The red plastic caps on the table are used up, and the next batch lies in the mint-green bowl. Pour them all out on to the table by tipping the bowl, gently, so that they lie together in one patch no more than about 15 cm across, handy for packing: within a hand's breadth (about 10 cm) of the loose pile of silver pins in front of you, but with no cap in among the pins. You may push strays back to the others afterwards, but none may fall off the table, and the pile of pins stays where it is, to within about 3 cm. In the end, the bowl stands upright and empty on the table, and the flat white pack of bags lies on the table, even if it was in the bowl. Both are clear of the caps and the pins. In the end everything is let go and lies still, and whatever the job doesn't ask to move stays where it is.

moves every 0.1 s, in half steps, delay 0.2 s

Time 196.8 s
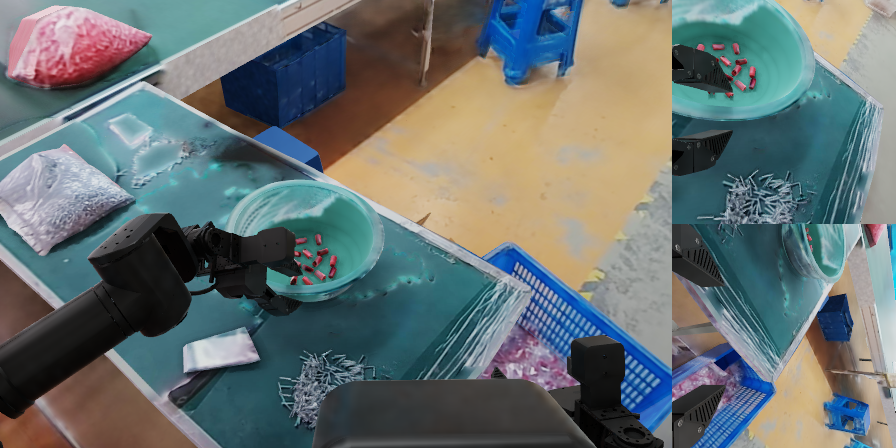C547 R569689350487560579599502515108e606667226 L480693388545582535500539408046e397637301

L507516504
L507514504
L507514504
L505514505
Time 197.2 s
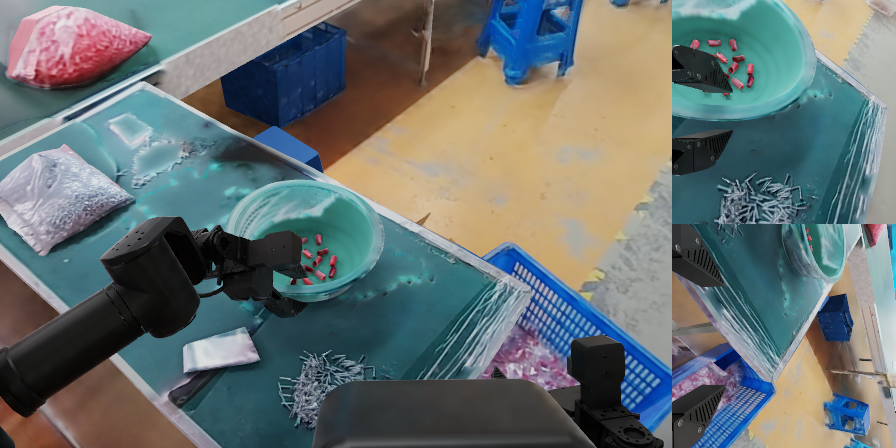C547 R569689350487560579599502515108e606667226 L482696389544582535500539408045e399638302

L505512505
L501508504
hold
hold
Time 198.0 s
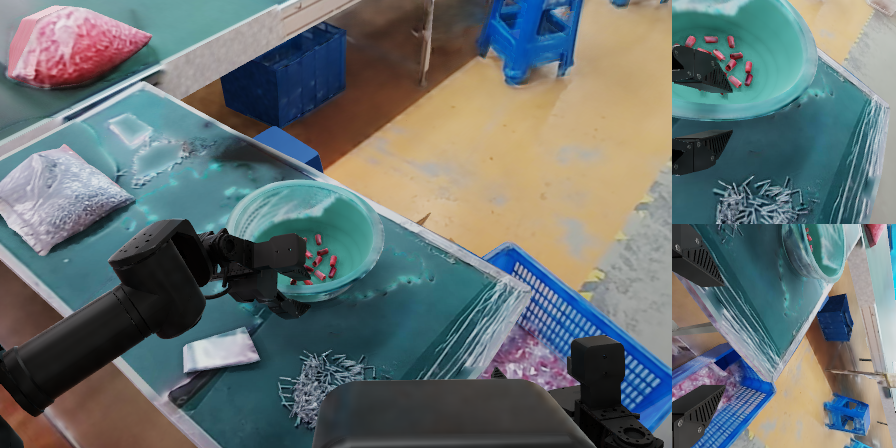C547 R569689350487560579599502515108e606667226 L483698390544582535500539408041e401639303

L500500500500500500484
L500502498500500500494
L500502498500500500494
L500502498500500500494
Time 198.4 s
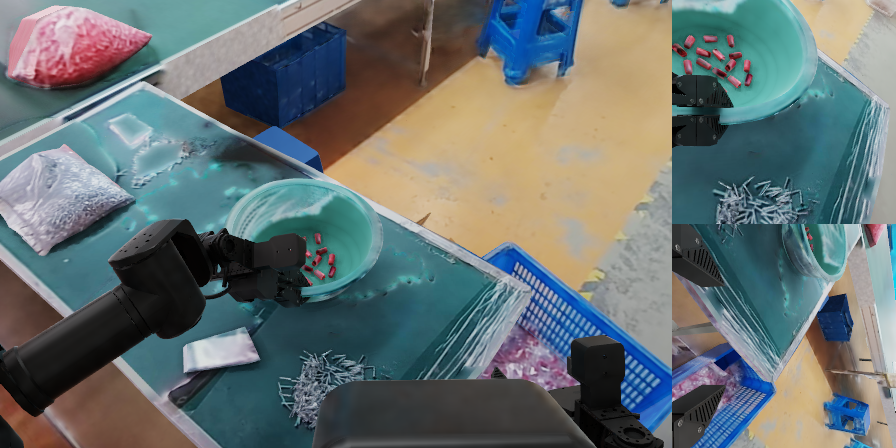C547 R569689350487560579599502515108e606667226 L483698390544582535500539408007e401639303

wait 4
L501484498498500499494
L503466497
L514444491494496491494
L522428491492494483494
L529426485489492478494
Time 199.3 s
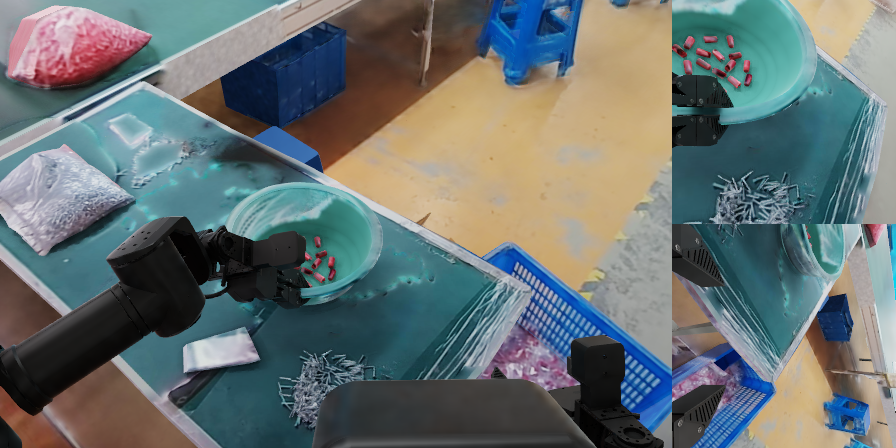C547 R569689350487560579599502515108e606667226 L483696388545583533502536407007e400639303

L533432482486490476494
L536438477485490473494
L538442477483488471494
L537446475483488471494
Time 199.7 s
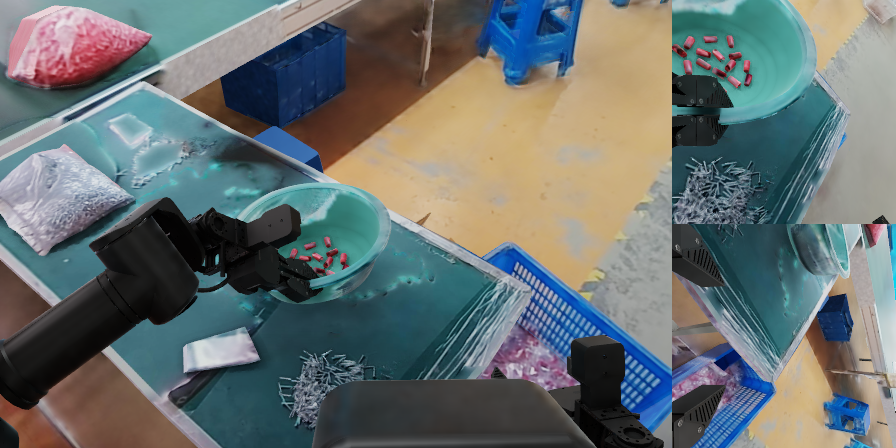C547 R569689350487560579599502515108e606667226 L490684383556578526512523404007e400638303

L539448475485490471494
L539454473487490470494
L539456473487488470494e506538480
L538460471485488469495e509544477
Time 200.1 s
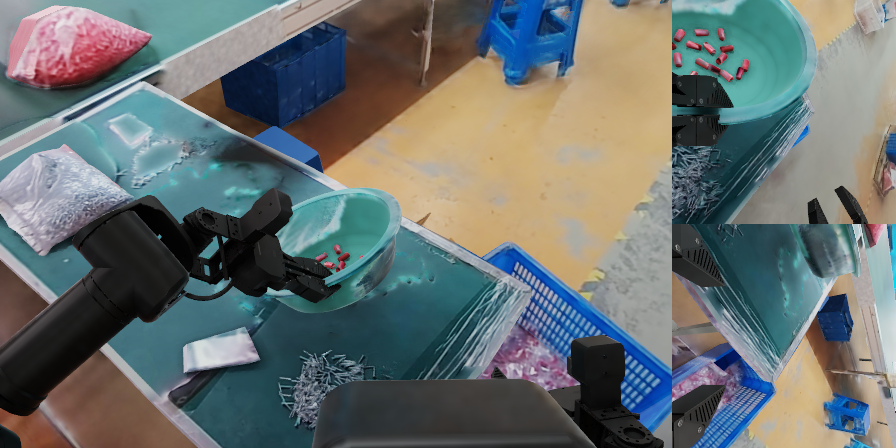C547 R569689350487560579599502515108e606667226 L497675376570568521523506403007e399641300

L538462471486488466495
L535468473486488468495
L536468471486488468495
L538468471488488468495
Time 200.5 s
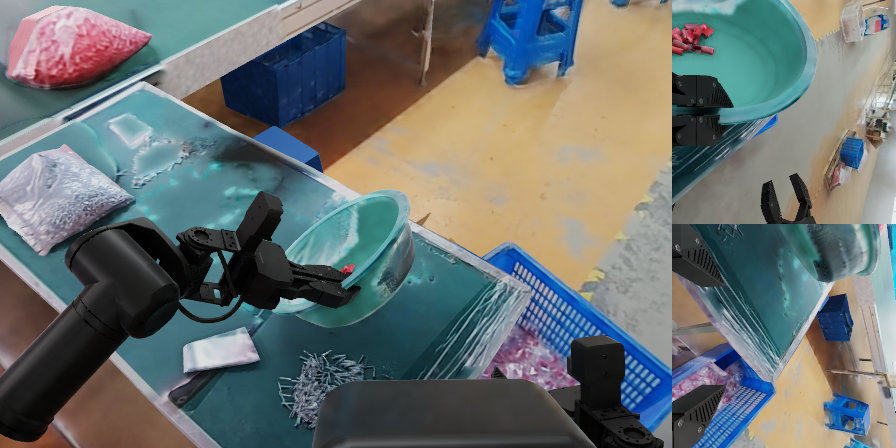C547 R569689350487560579599502515108e606667226 L505668369582554520531488406007e401649295

L536472471488488468494
L521484483493494479494
L518486488496494482495
L520478487495492481494
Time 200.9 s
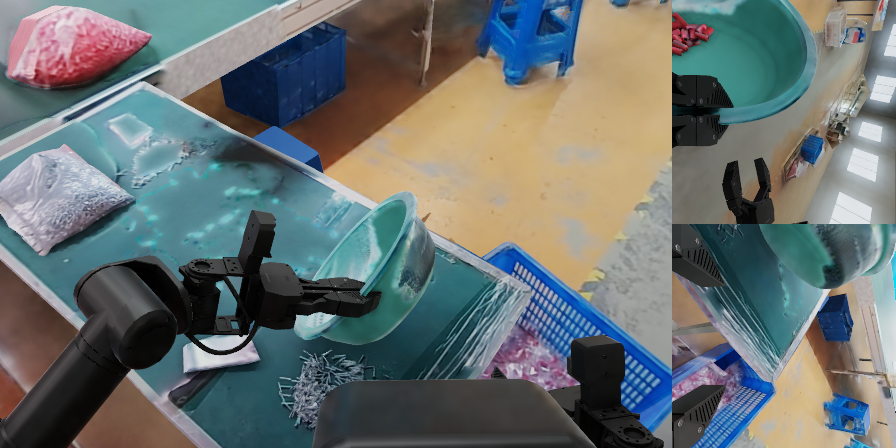C547 R569689350487560579599502515108e606667226 L513664363590537522534472410007e402658288

L522482481494494481494
L514486491497496486494
L511484493497496488494
L509482496500496490494
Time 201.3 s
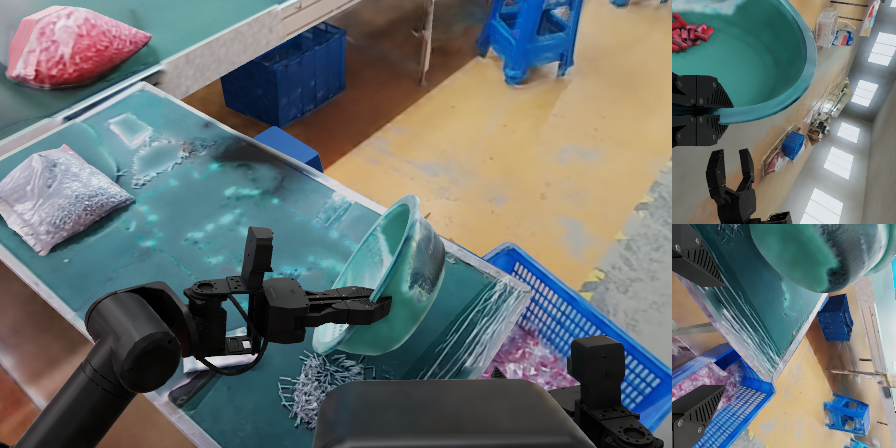C547 R569689350487560579599502515108e606667226 L516662360593528524534464413007e404662282

L509482496500496490494
L509482496500496490495
L509482494500498490494
L509484496498498490494
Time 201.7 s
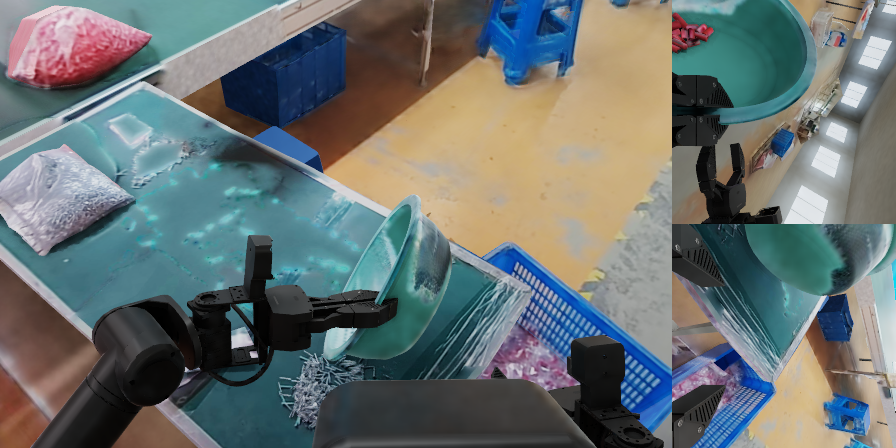C547 R569689350487560579599502515108e606667226 L518661358594522526533459415007e405665279

L506486499499498494494
L502488501
L499490504
L499490504
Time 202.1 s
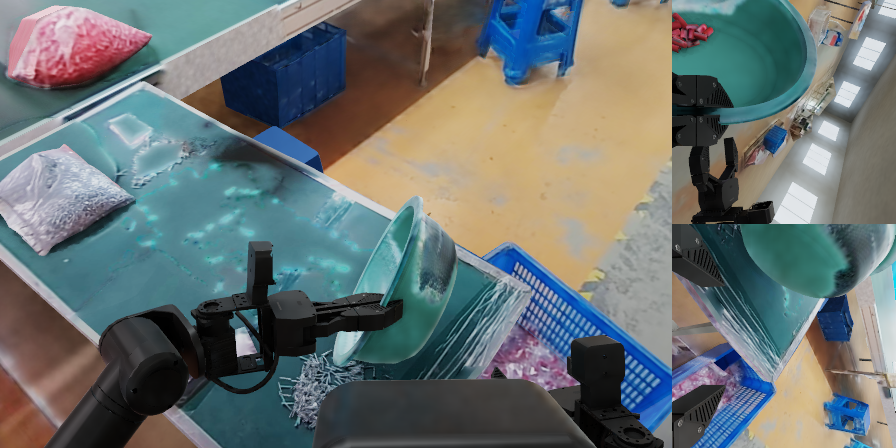C547 R569689350487560579599502515108e606667226 L520660357595518527532456416007e406667277

L499490504
L501492504
L500494502
L500496502
hold
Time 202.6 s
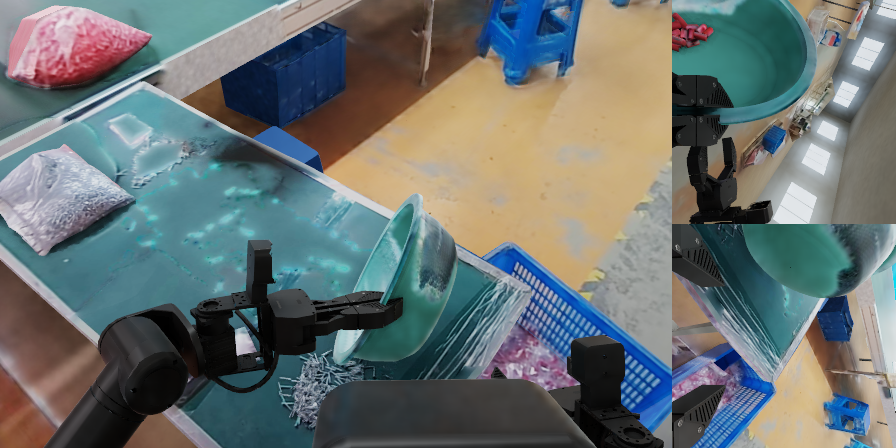C547 R569689350487560579599502515108e606667226 L520659357595518527532457416007e407667277

hold
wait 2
L487502505498500492495
L476504510496500482494
L467516516492500481495
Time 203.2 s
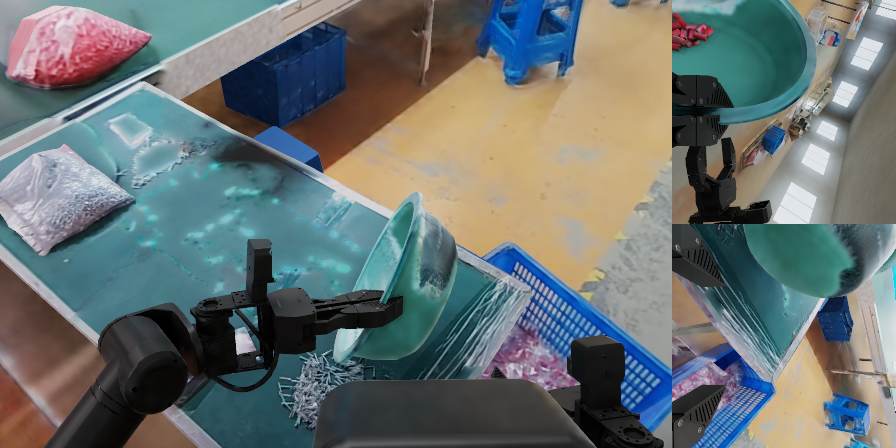C547 R569689350487560579599502515108e606667226 L520658357595516527531457416007e407667277

L467518516492500481495
L469512515492500481495
L472512513492500483494
L474506510494500485495
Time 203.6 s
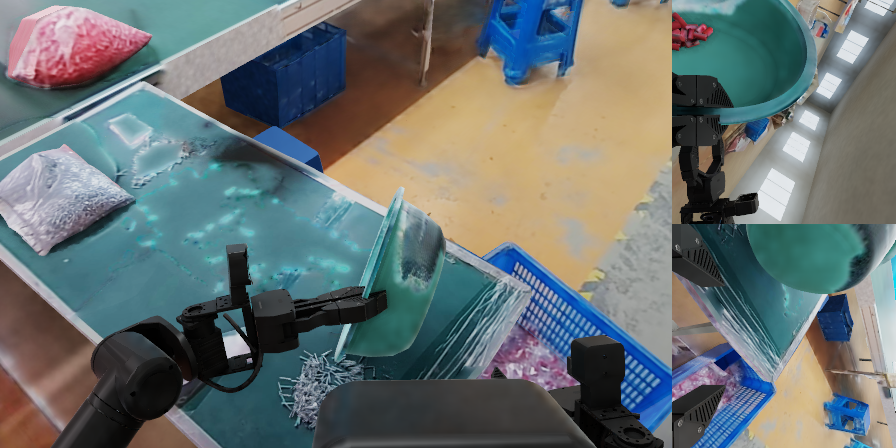C547 R569689350487560579599502515108e606667226 L514659360597504526524450417007e407668273

L475502508495500487495
L475500508493500489494
L475500508493500489495
L475500508495500489494
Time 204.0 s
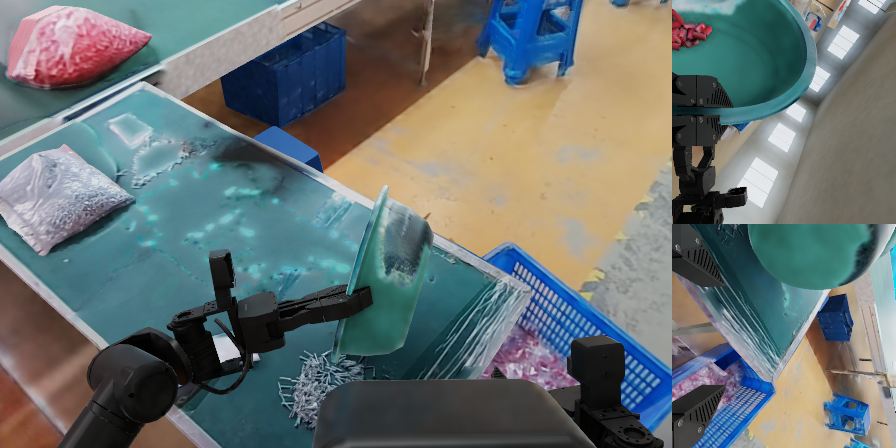C547 R569689350487560579599502515108e606667226 L509659362597495525518445419007e408669272

L475502508495500487494
L475502508495500487495
L475504508495498489495
L475502508495498489494
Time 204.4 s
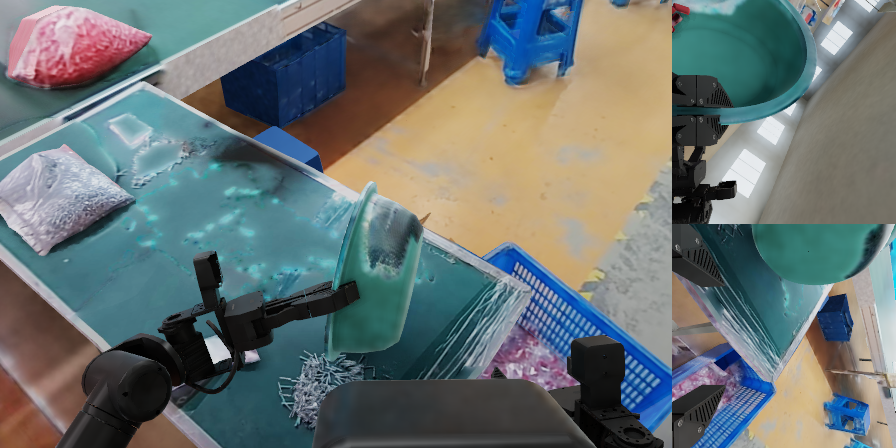C547 R569689350487560579599502515108e606667226 L504658363596487525513441420007e408670271

L475502506493500487494
L477504507493500487495
L477504507495500487494
L479502505494500485495
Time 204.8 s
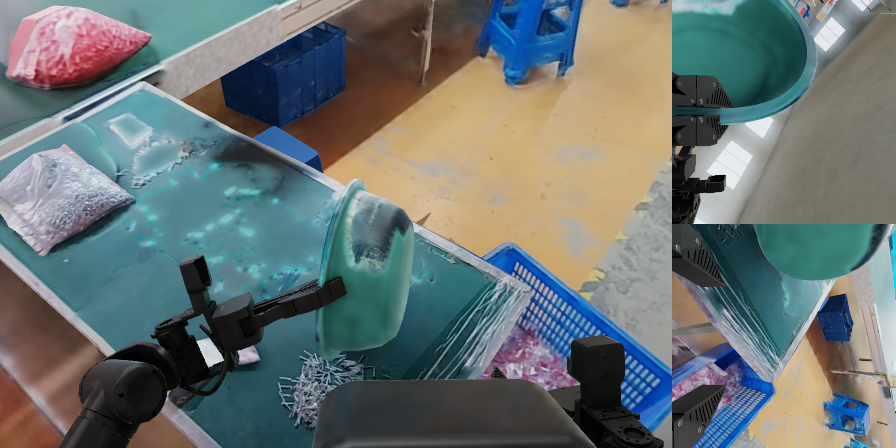C547 R569689350487560579599502515108e606667226 L499657365594480526508437422007e409671270

L479502507492500485495
L488498503495500487495
L498496499496500491495
L511490493497500495495
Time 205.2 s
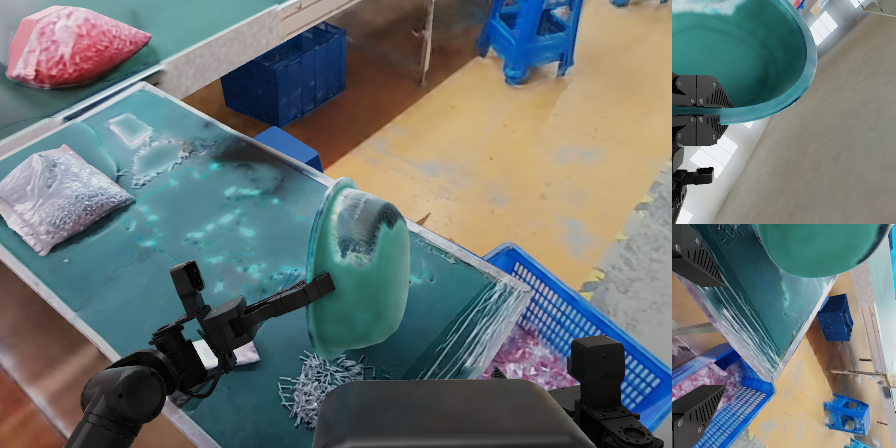C547 R569689350487560579599502515108e606667226 L495656366592471527502434425007e411672269

L521488491
L528468487500502502495
L528454487501502506495
L516466490503502505495
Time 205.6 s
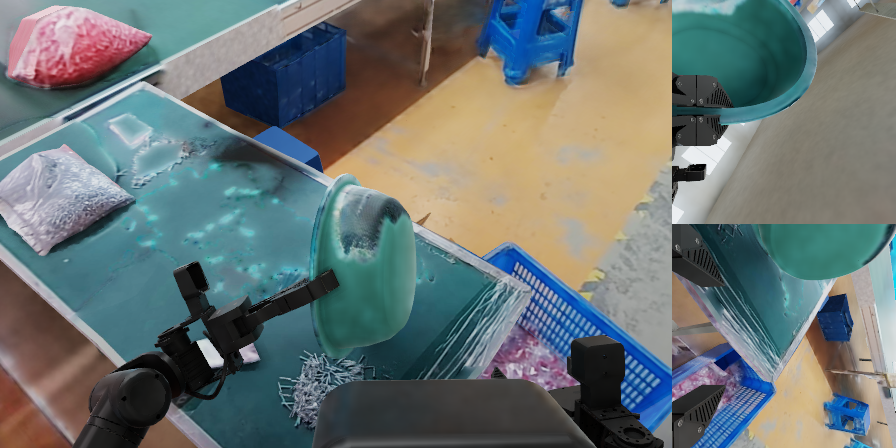C547 R569689350487560579599502515108e606667226 L498654366591469528500433426007e412673269

L505486495
hold
hold
hold
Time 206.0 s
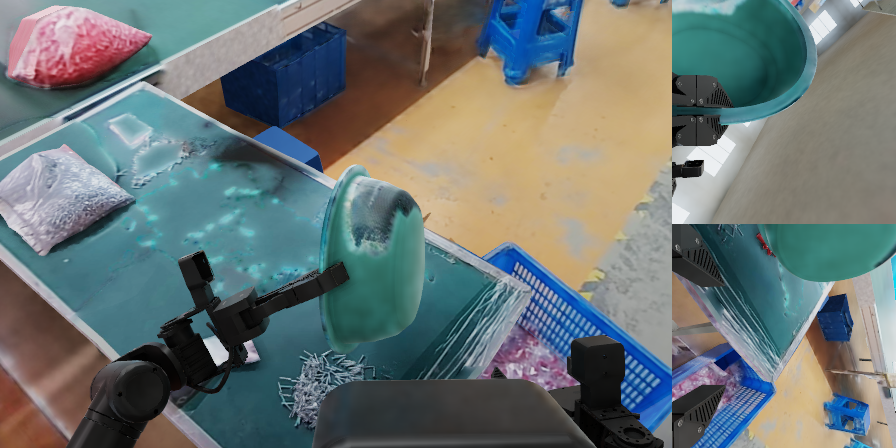C547 R569689350487560579599502515108e606667226 L501648365592471527501434425007e411672270

L489502507502500510495
L477502516507500521495
L464500529511500530495
L459504534512500536495
L455510537513498538494
L457512537515500538495
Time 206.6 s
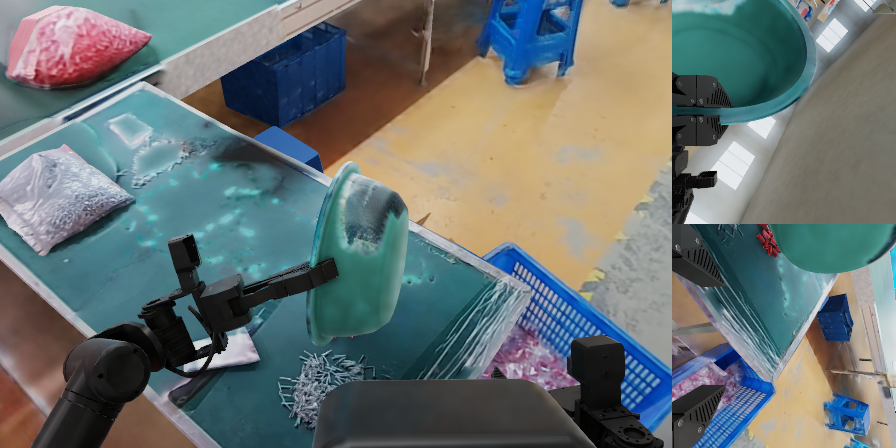C547 R569689350487560579599502515108e606667226 L496650368596485526512439422007e405666274

L457520537512500536494
L457524537512500536495
L459534534512500536495
L459536534512500536495
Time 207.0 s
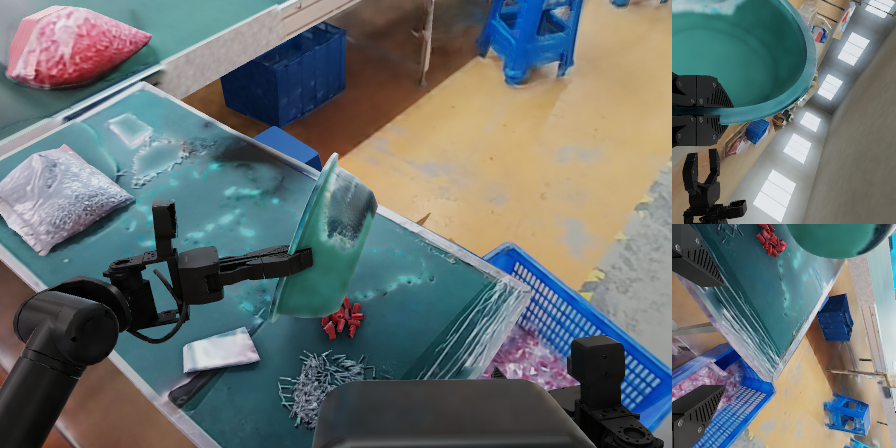C547 R569689350487560579599502515108e606667226 L487653375596510526527452416007e398657281

L458530532511500539494
L456522533511500539495
L457518535512500536494
L459524534512500536495
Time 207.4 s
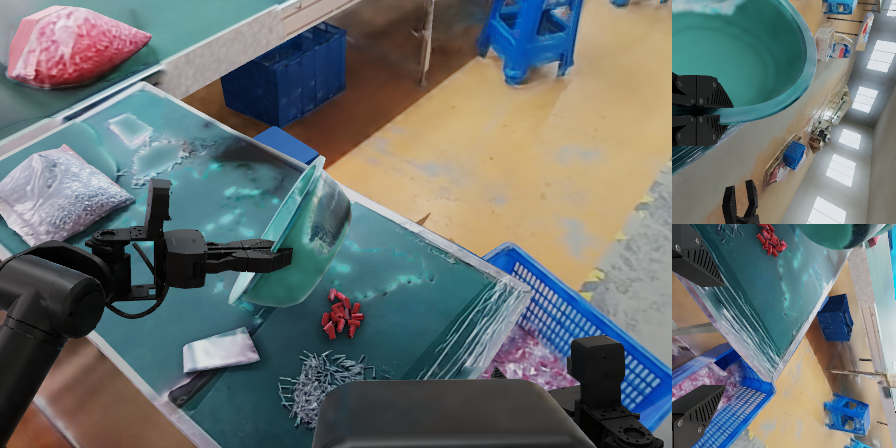C547 R569689350487560579599502515108e606667226 L478660382590533528538469413007e395649286

L459528534511500537495
L456528533511500537495
L456530533511500537495
L456534533511500539495
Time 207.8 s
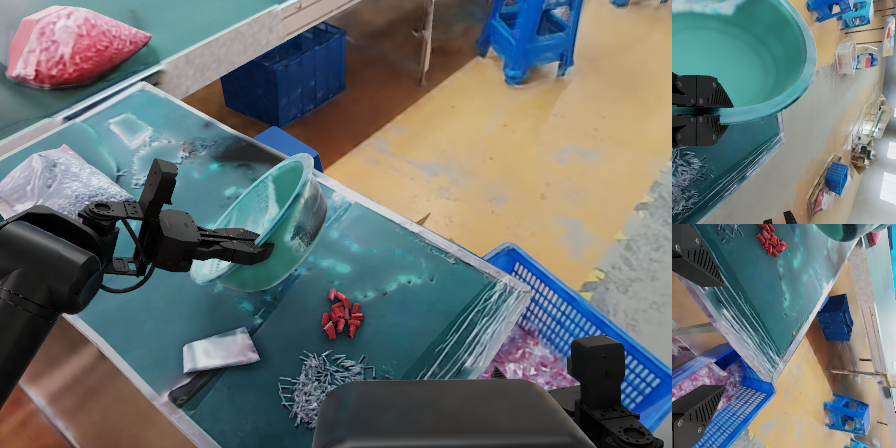C547 R569689350487560579599502515108e606667226 L470665389578554532544489411007e394642291

L459540534513500538495
L458542532512500536495
L458548530510500535495
L458552530511500537495
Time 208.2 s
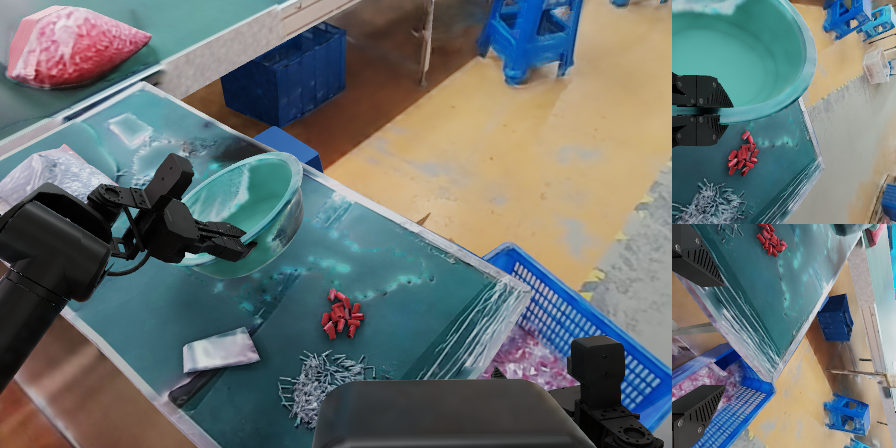C547 R569689350487560579599502515108e606667226 L460673397561570538544510411007e394638295

L462556529510500535495
L469556526509502529494
L481538515504500518495
L486534509503500512495
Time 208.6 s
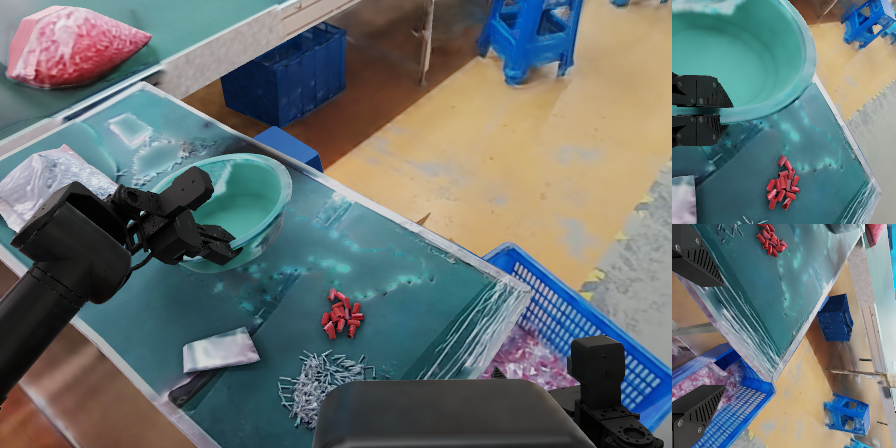C547 R569689350487560579599502515108e606667226 L452683403542579544539528412007e395637297

L487534513503500512495
L486538509503500512495
L490532509502500510495
L491528504e508516498
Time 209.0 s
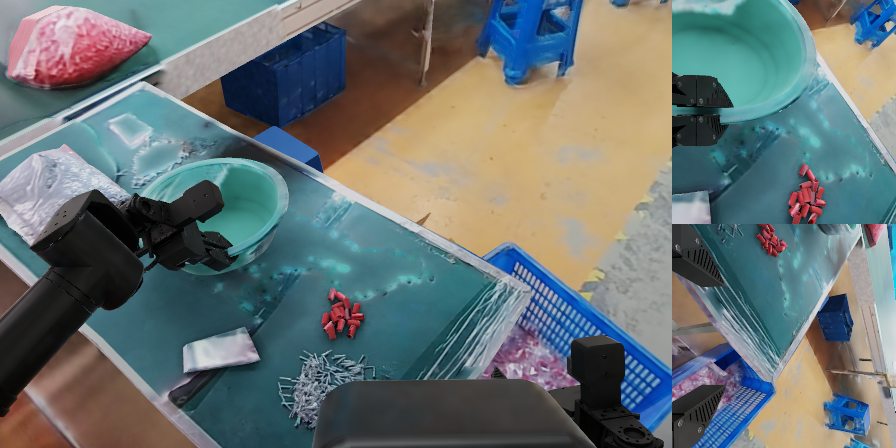C547 R569689350487560579599502515108e606667226 L449690406534582546536534413007e396638298

L496524501
L498522499
L496520501500498502495
L494520501
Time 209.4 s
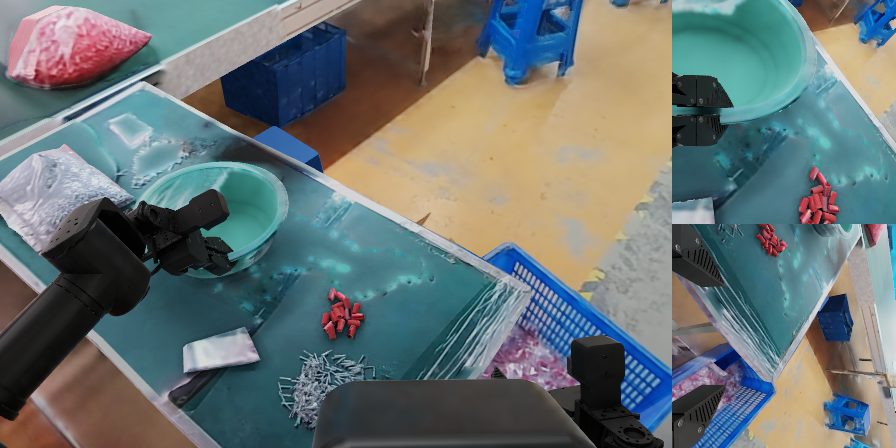C547 R569689350487560579599502515108e606667226 L448694406532583547535536413007e397640299

L496520499
L496518499
L498512499
L498512499
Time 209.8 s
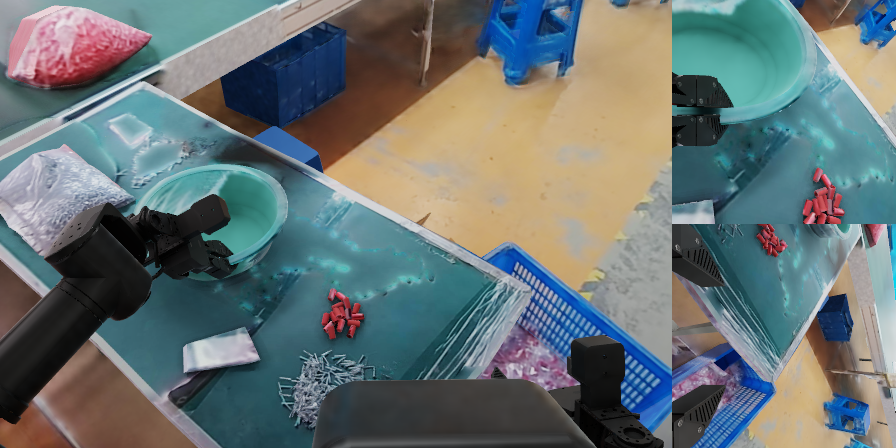C547 R569689350487560579599502515108e606667226 L448697407531582548535537414007e398641298

L498512499
L497512497
L495510497
L497510497
L497510497
L495510497
L495510497499500502539
L497510497499500502539
L500504498500500500533
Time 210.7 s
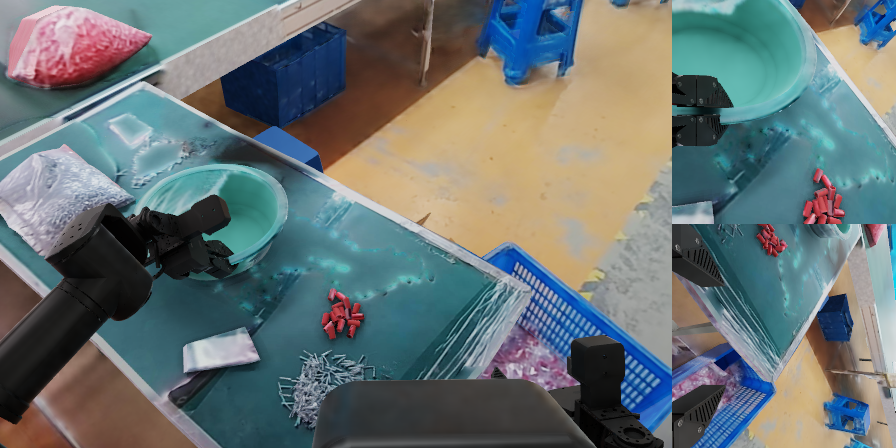C547 R569689350487560579599502515108e606667226 L448697407531582548535537414009e398642298

L500500500500500500514
hold
hold
hold
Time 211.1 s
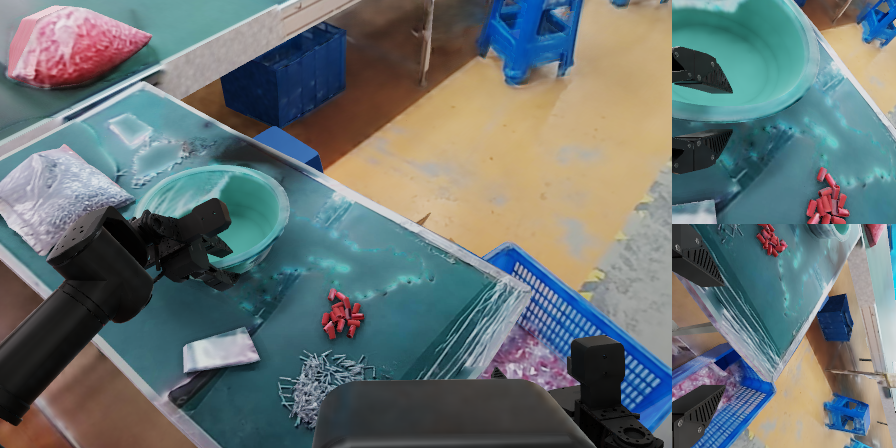C547 R569689350487560579599502515108e606667226 L447699407530583547535537414044e398642298

hold
L496484493
L490470484
L484452475
L481444470
L481438470
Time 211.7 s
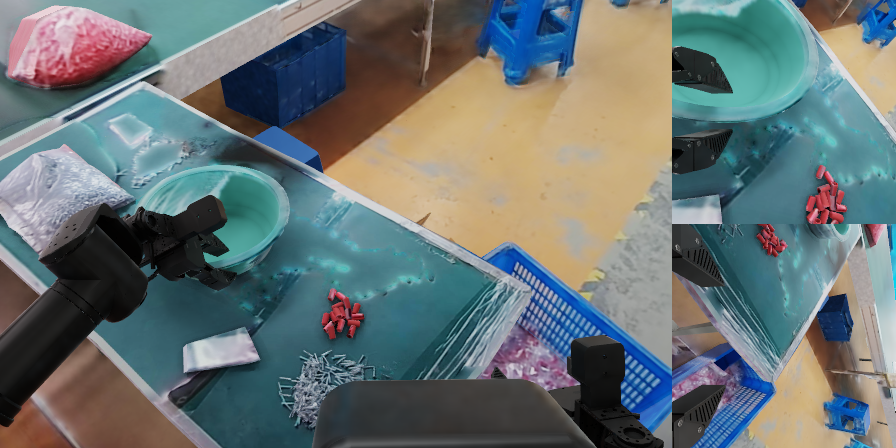C547 R569689350487560579599502515108e606667226 L446694404530583547535536414044e396640296

L484438473
L489432480
L492428485
L493432489
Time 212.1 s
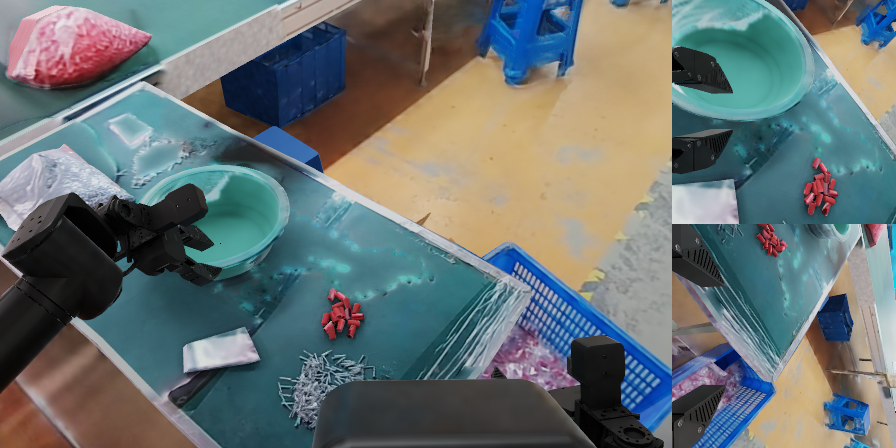C547 R569689350487560579599502515108e606667226 L442683398530583547535536413044e391634292

L494438491
L497464497
L500486500
hold
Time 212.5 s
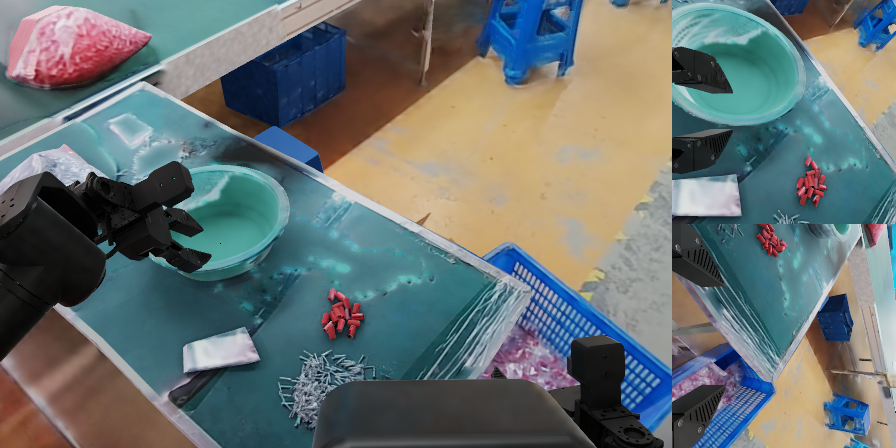C547 R569689350487560579599502515108e606667226 L441671396530583547535537414044e389630291

hold
hold
hold
hold
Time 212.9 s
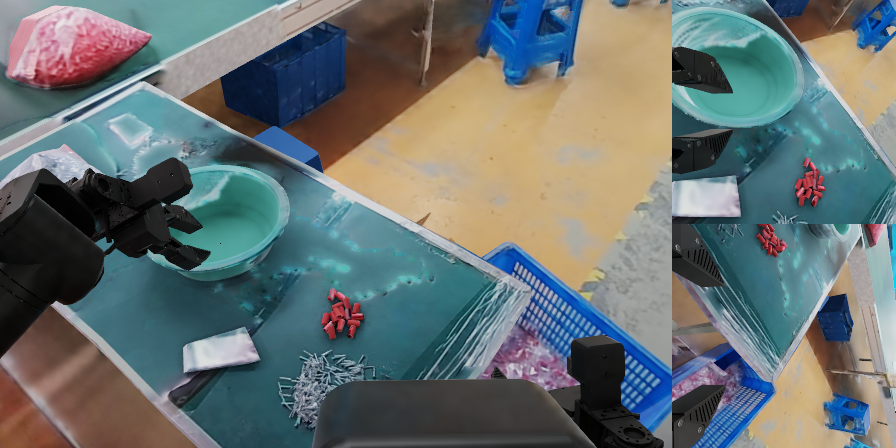C547 R569689350487560579599502515108e606667226 L441670396530583547535537414044e389629291

hold
hold
hold
hold
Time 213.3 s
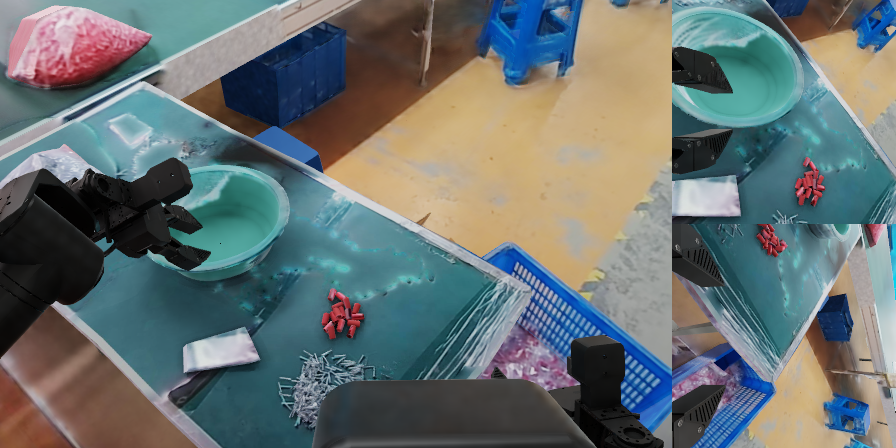C547 R569689350487560579599502515108e606667226 L441670396530583547535537414044e389629291

hold
hold
hold
hold
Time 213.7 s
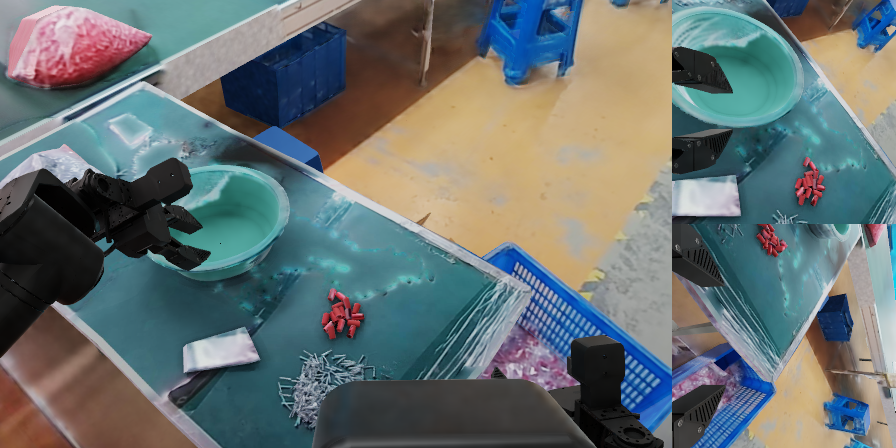C547 R569689350487560579599502515108e606667226 L441670396530583547535537414044e388629291

done
